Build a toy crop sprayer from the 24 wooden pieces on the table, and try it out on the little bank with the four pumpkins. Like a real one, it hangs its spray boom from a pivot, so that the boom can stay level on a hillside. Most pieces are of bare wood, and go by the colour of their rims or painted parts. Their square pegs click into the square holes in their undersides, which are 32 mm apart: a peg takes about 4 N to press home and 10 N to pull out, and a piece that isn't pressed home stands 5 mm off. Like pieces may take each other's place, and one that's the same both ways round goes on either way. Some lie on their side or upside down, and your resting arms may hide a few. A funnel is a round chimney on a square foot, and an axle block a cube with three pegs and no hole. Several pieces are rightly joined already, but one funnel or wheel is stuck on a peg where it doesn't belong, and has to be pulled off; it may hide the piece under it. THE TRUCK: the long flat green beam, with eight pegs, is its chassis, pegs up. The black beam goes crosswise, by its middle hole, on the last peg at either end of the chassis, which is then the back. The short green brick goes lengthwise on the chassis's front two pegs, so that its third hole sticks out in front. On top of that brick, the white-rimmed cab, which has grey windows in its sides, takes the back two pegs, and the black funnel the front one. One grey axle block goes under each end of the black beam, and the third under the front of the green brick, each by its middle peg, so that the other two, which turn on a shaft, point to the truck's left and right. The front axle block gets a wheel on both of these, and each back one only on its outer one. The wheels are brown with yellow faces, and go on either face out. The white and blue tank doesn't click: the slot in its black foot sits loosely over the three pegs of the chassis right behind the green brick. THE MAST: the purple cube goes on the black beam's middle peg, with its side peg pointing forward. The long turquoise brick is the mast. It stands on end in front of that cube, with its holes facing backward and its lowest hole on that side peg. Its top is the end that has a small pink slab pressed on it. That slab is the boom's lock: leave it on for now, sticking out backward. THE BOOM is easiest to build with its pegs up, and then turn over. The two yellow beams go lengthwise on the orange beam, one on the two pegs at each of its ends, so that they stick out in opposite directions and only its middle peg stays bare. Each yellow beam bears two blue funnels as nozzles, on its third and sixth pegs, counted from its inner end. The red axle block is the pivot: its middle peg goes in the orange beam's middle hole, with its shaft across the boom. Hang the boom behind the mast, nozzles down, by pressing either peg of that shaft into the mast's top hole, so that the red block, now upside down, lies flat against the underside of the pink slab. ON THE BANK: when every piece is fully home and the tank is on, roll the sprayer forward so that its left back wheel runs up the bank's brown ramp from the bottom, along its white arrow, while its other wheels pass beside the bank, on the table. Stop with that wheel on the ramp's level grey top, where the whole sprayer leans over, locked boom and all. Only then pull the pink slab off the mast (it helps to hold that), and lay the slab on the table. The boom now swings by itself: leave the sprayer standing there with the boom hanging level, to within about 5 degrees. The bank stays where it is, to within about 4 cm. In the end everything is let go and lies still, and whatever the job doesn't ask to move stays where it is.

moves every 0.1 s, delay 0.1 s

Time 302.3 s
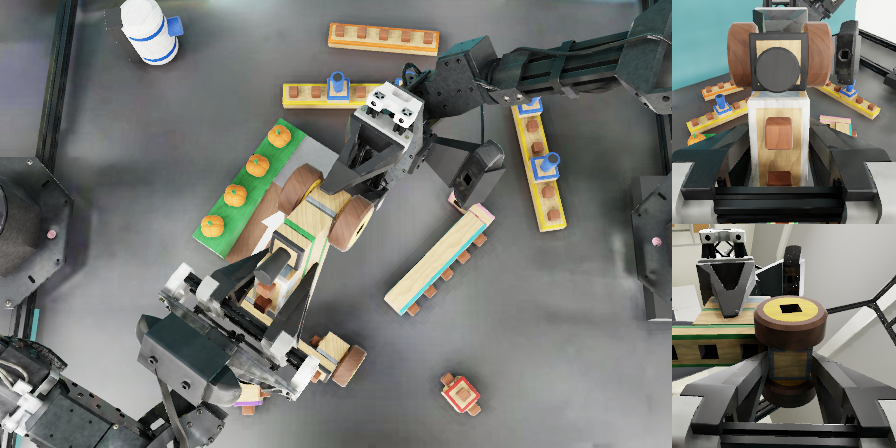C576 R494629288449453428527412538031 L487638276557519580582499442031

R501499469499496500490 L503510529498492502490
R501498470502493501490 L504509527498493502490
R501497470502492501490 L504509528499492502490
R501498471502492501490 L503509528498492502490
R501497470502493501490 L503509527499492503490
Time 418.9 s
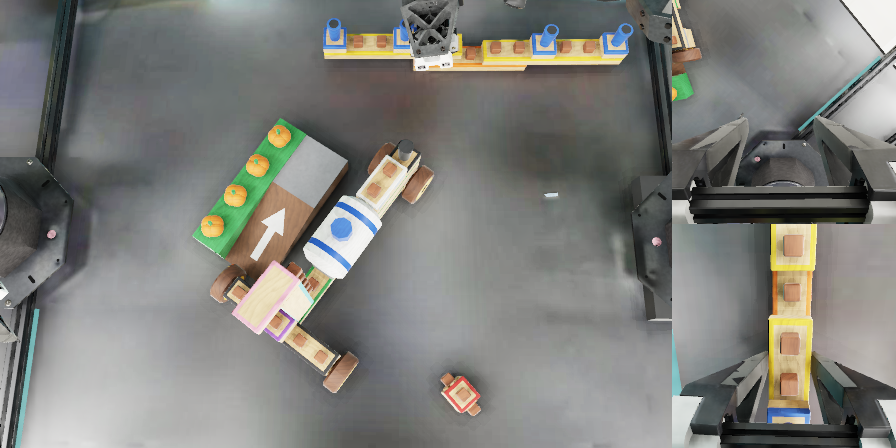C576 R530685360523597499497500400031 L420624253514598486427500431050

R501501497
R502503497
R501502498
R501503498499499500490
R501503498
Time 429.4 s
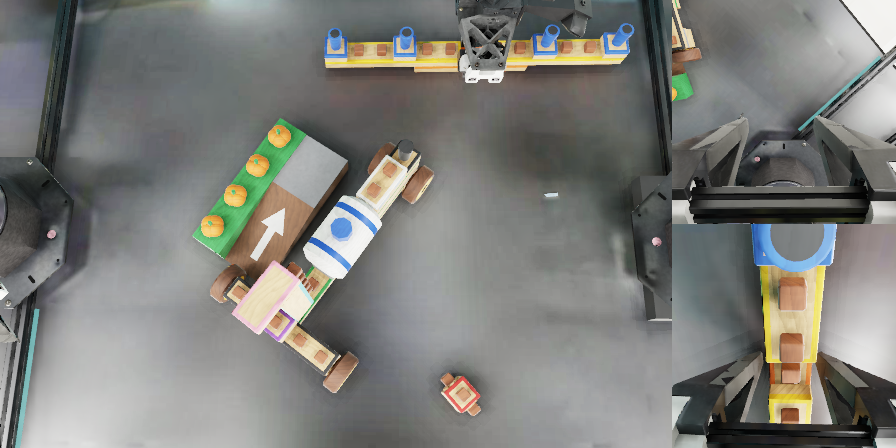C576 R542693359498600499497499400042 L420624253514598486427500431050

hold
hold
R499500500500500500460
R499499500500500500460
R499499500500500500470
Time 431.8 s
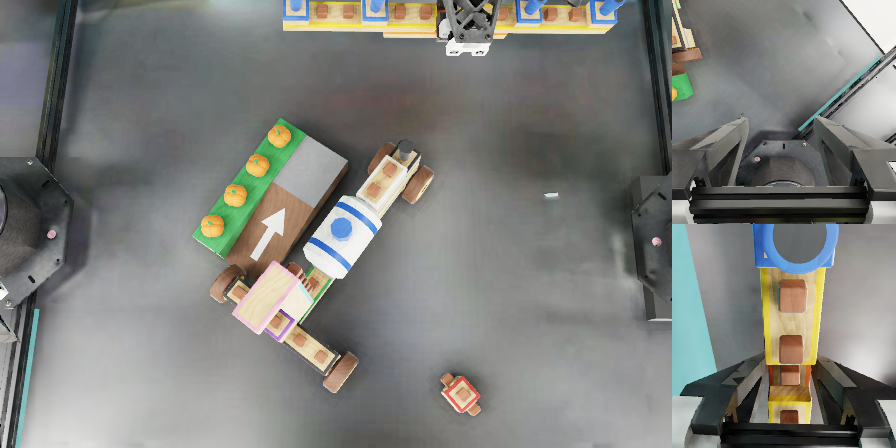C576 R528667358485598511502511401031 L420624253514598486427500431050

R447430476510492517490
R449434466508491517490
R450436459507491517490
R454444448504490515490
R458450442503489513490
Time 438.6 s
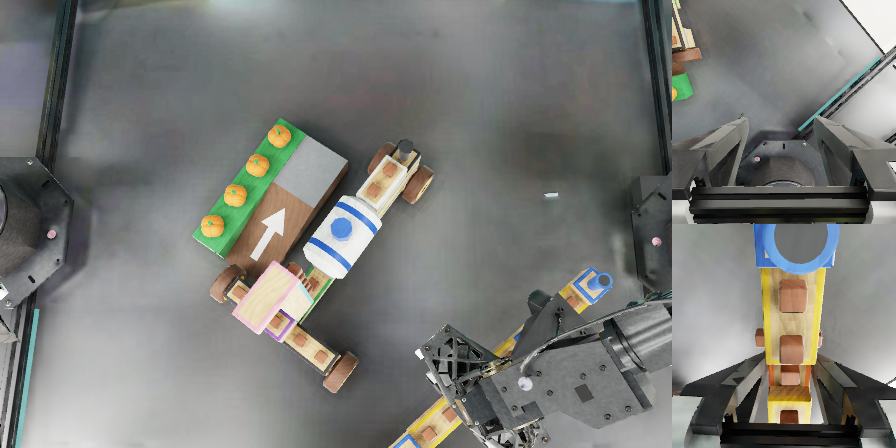C576 R532683243499600497564498423031 L420624253514598486427500431050

R500502501
R500502501501501499490
R500502501
hold
hold
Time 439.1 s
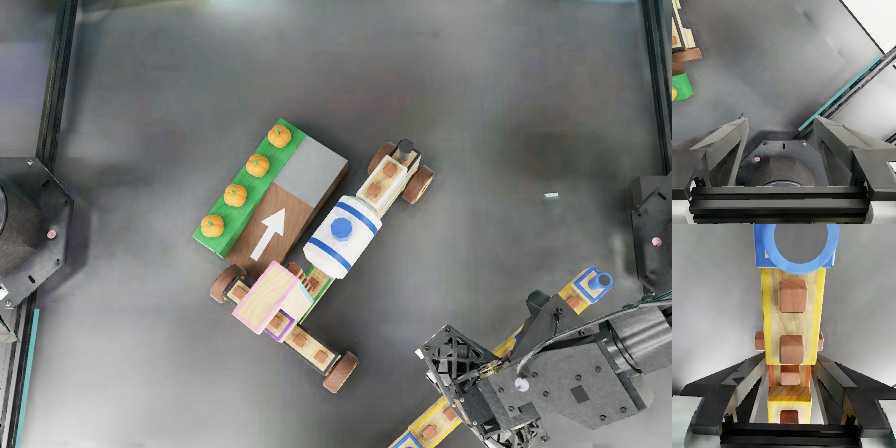C576 R532684243501600498564498423031 L420624253514598486427500431050

hold
hold
hold
hold
hold
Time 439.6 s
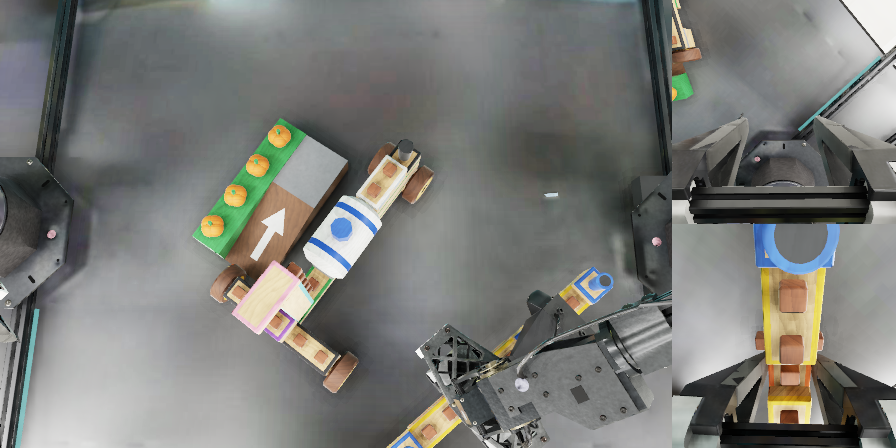C576 R532684243501600498563498422031 L420624253514598486427500431050

R500501501
R500503501500499499490
R502505501
R503507502500499498490
R504508503
R505508503501499497490
R507509504503499498490
R507511504504499499490
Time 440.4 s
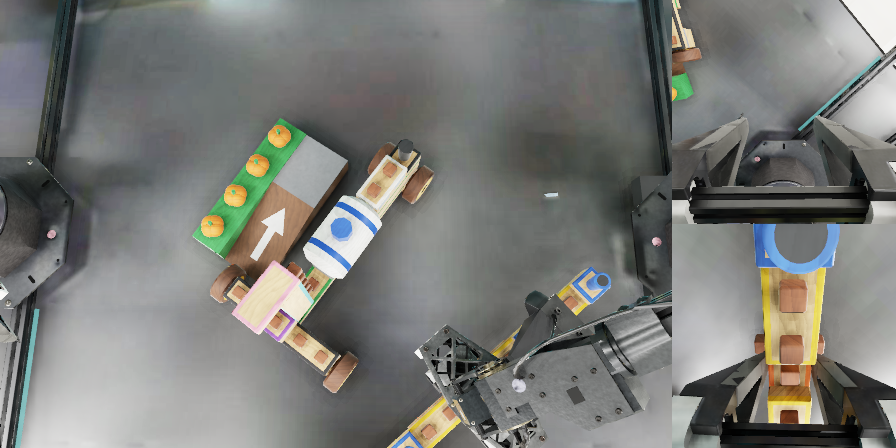C576 R532685243501600498564498423031 L420624253514598486427500431050

R507510505503499496490
R507509504501499493490
R507509505499500495490
R507509504497500499490
R507509504499500499490
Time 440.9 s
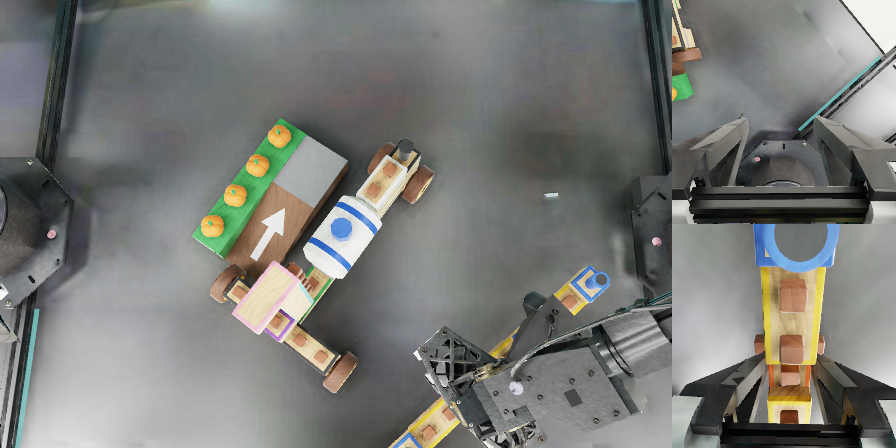C576 R532685243502600498564498424031 L420624253514598486427500431050

R507509503502500497490
R507509504503500496490
R507510504502500496490
R507509504502500496490
R507509504502500496490
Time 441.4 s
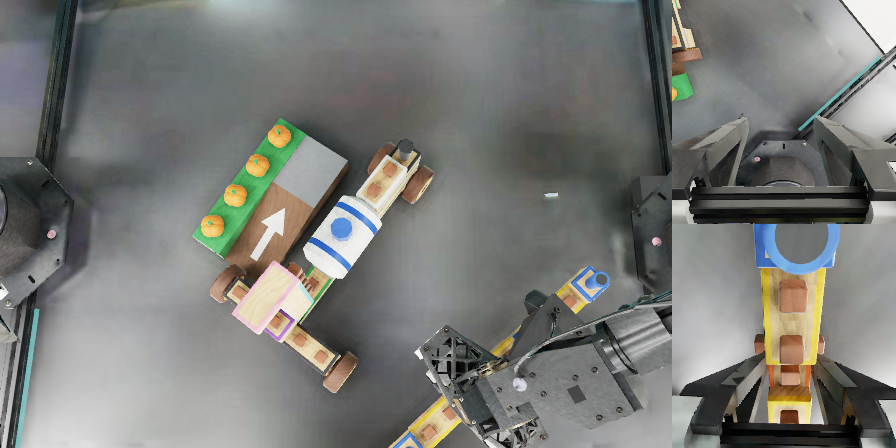C576 R532685243501600498564498424031 L420624253514598486427500431050

R507510505502500496490
R507509504502500497490
R507509504502500497490
R507509505502500497490
R503504502501500498490
R499499499500500500490
R500497500 L503503503503503499500
R500497501 L507505506505505497500
R496485500499500502490 L520511518518514492500
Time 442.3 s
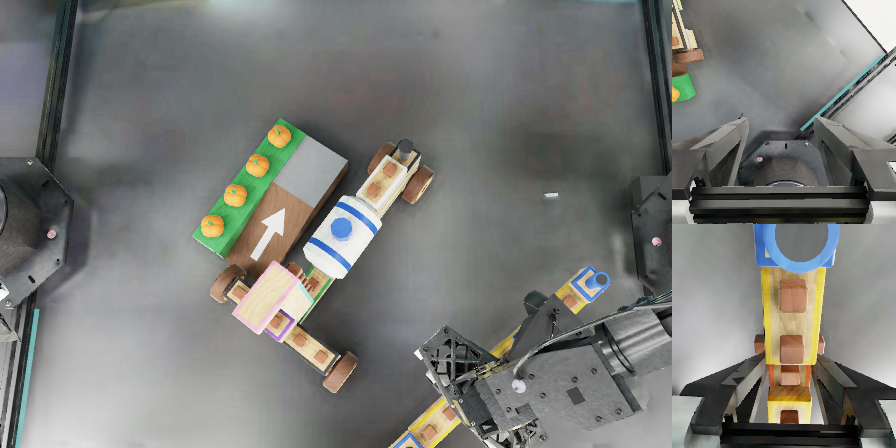C576 R532685243501600499564498424031 L421624254515598487426502433050

R491474498498500504490 L533517529530522488500
R474457496494500512490 L541515535540529486500
R462445494491500518490 L544511537545532486500
R451436496490500523490 L544502533548533489500
R446433500490500525490 L544495530549532491500
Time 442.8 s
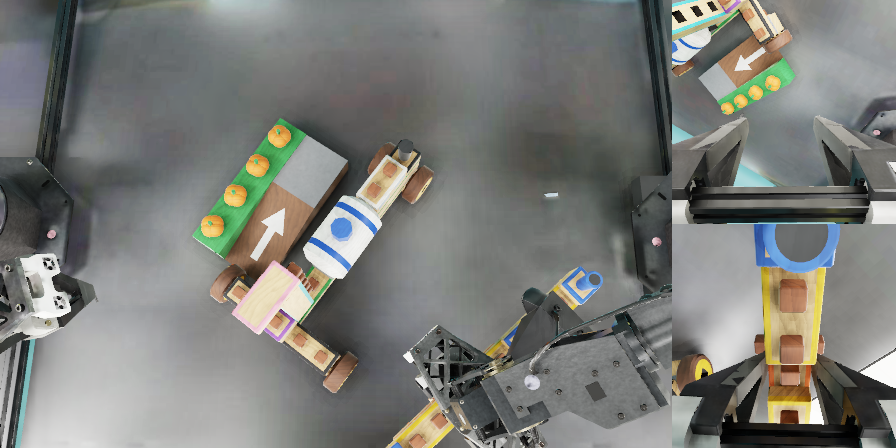C576 R525673241490599493565501424031 L437628267536590525411541479050

R445430505491500526490 L542488523550531493500
R446430508491500526490 L540482517551531494500
R447426514493500527490 L538477508552529496500
R449424517494500528490 L536473502553528496500
R452423523495501529490 L533470492554526497500
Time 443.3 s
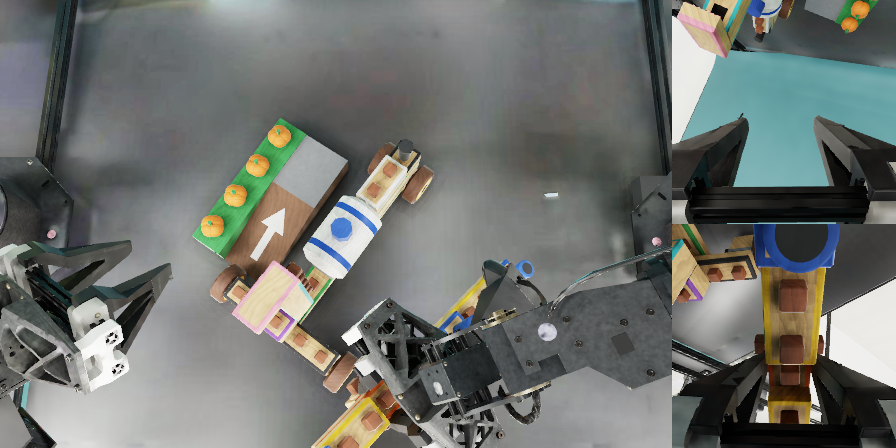C576 R503647243457588482563515423031 L456622274564553556424534556050

R456422527497501529490 L530468484555525497500
R462422533499502528490 L525468475556523497500
R466422538500502529490 L522468468555521496500
R476436544503503526490 L520473469547517496500
R484448550505504523490 L520478474539513495500
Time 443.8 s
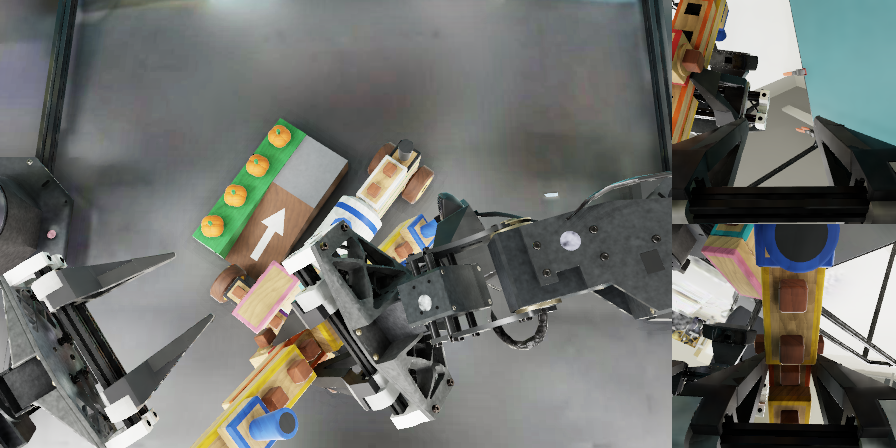C576 R486621255428567481552535422031 L468609265586504551452473583050

R492467538504503516490 L515485486523508496500
R498481526503502510490 L511492496512503498500
R500488513502501505490 L506496502505500499500
R501489505501500504490 L502497502503500499500
R501488503501500504490 L500496501
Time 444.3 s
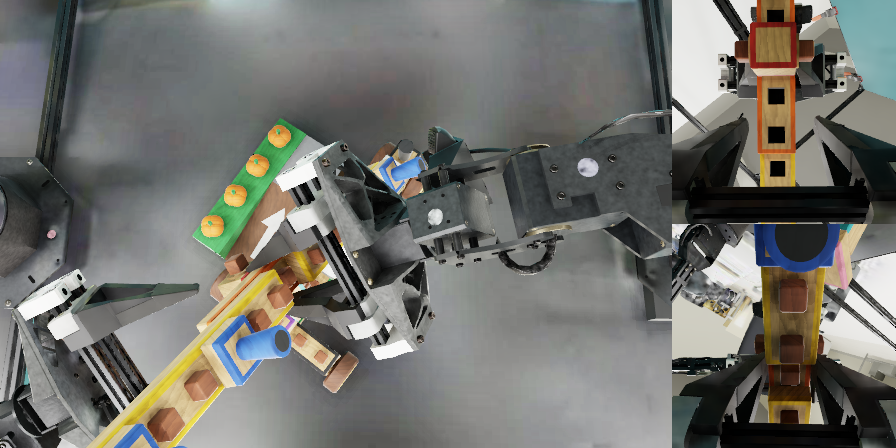C576 R483614267418556487544545422031 L474605259591489541459453578050

R501489503501500504490 L500496501
R501488503500500504490 L500496502
R501488503500500503490 L500496502
R501492503 L499497501
R500494503 L500498502
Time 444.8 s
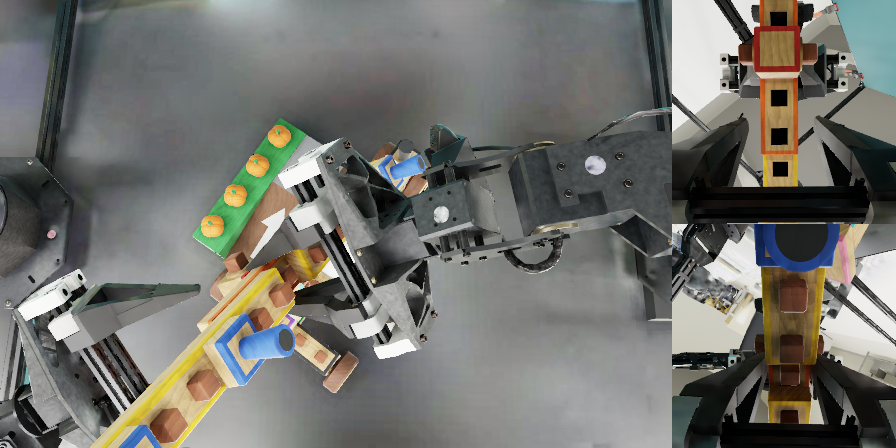C576 R483612267417555487543546423031 L474605259591488540459452578050

R500495502 L499498502
R500497501
R499497501
R499497500
hold
hold
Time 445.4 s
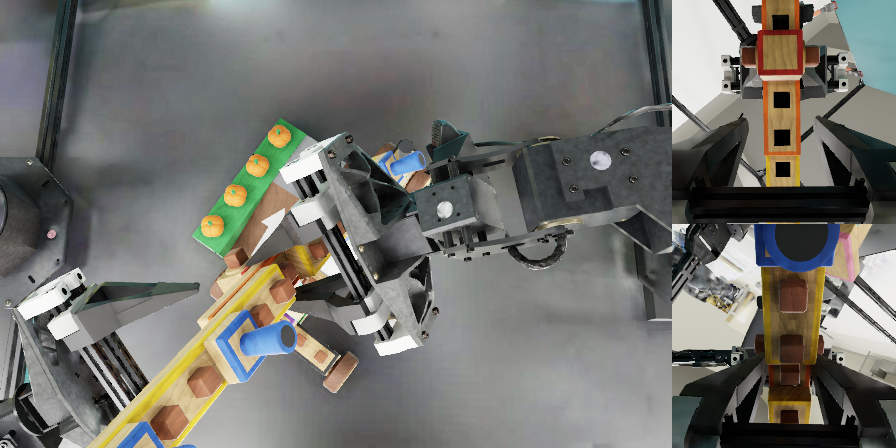C576 R484611268417554487543547423031 L474605259591487541459452577050

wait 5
L502500501
L504500502
L511497505
L518495508
L521495510
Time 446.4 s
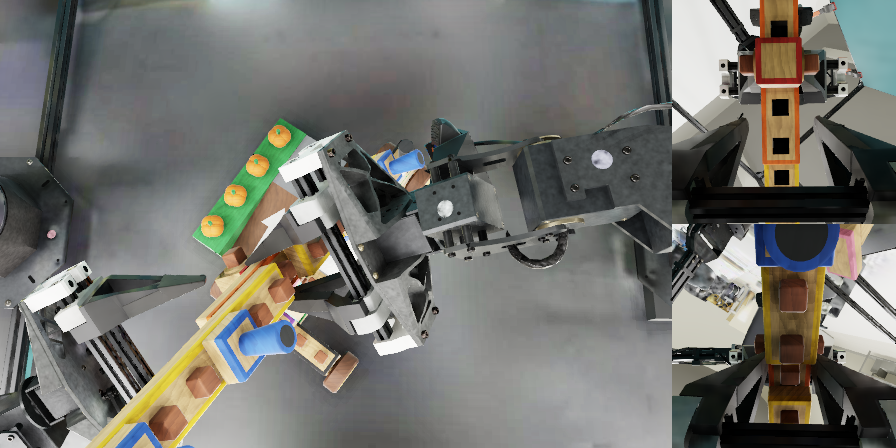C576 R483610268417554487543547423031 L476604261590488541459451577050

L522494509
L517496503
L511497500
L506499496
L505500495
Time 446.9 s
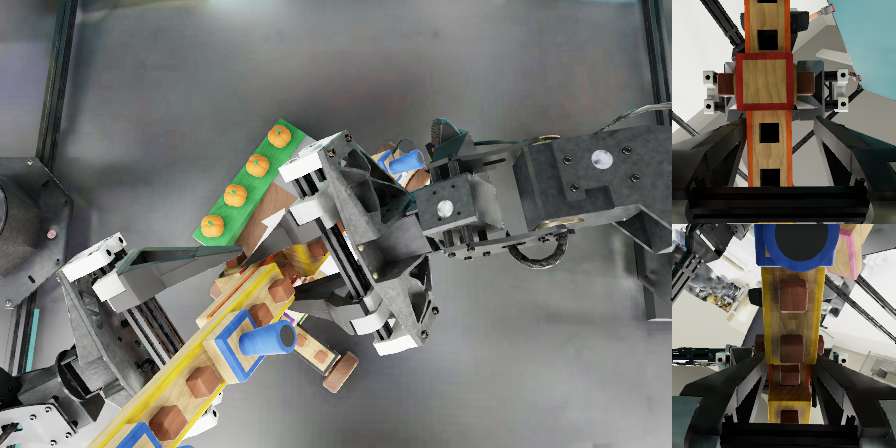C576 R483610268417554487543547423031 L482602265590488541458452577050

L504501495
L504501496
L503500497500501499491
L502500498500501499491
R500502500 L500500499500501500495
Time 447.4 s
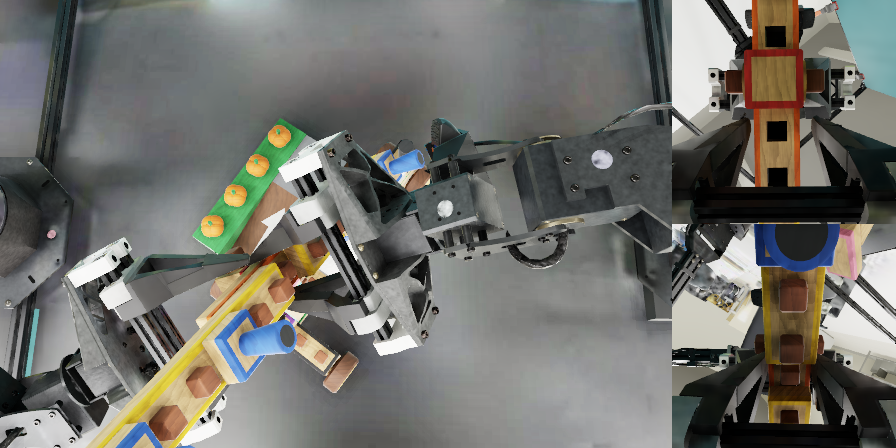C576 R483610268417554487543547423031 L483603264591487540459451577044

hold
hold
hold
L500500501499500500460
L500500500499500500460
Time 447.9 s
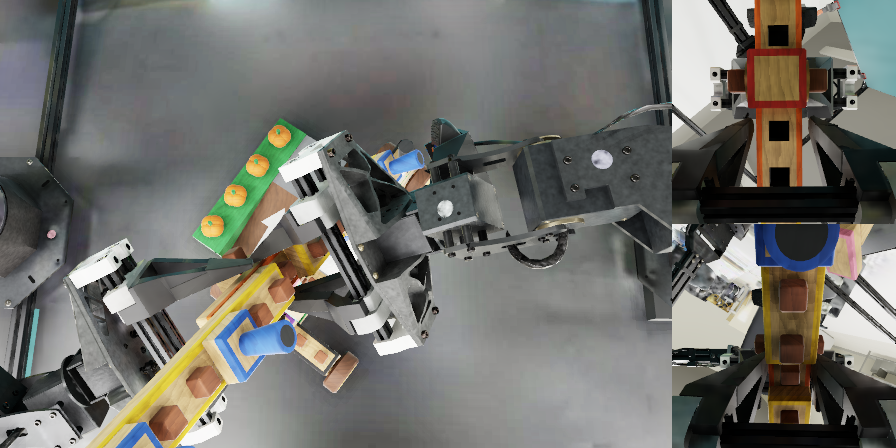C576 R483610268417554487543547423031 L483603264591487540459451577036

L500500501500499500470
L500500501500500500470
L499499501500500499470
hold
hold
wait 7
